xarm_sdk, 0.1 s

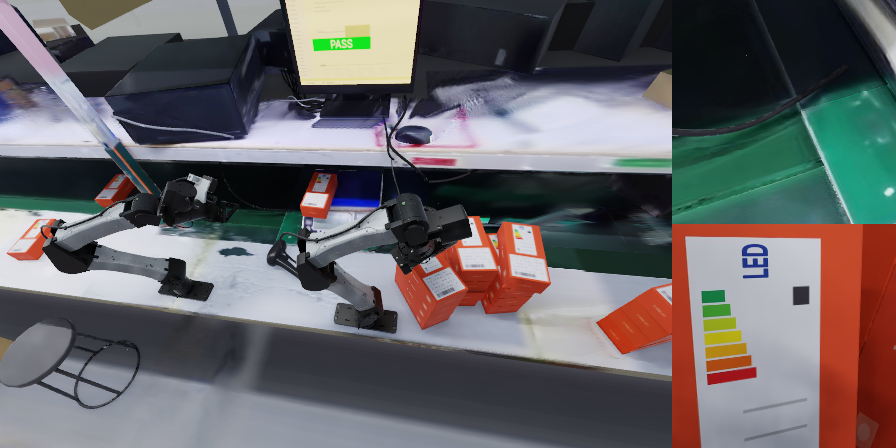R 96 -478 266, 41 -21 -89, 50 -77 40, 98. L 207 161 258, 80 -26 -53, -29 -96 4, 98. Camera -341 -395 905, 60 20 -77, 20 -98 -10
right.set_servo_cartesian([95.8, -478.4, 266.2, 155.6, -12.1, 38.2])
right.set_gripper_position(846)
left.set_servo_cartesian([207.5, 160.5, 257.6, 176.1, -57.6, -13.3])
left.set_gripper_position(847)

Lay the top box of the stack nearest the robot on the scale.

right.set_servo_cartesian([91.8, -477.0, 263.1, 156.4, -11.0, 37.6])
right.set_gripper_position(850)
left.set_servo_cartesian([204.4, 157.9, 241.3, 179.8, -54.8, -18.0])
left.set_gripper_position(850)
